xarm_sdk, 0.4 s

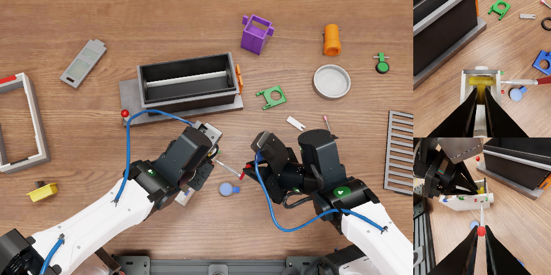R 215 -66 106, 29 71 -65, 82 -53 -22, 13. L 250 46 78, 46 -29 -84, -56 -83 -2, 13. Camera 28 35 895, 31 -1 -95, 0 -100 1
right.set_servo_cartesian([215.0, -66.1, 106.2, -161.5, -47.0, 43.1])
right.set_gripper_position(116)
left.set_servo_cartesian([250.4, 45.7, 77.7, -179.0, -32.9, -34.5])
left.set_gripper_position(120)

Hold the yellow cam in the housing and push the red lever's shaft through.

right.set_servo_cartesian([218.6, -61.4, 107.6, -161.8, -47.2, 43.0])
right.set_gripper_position(0)
left.set_servo_cartesian([250.5, 46.0, 77.6, -179.1, -32.8, -34.4])
left.set_gripper_position(5)
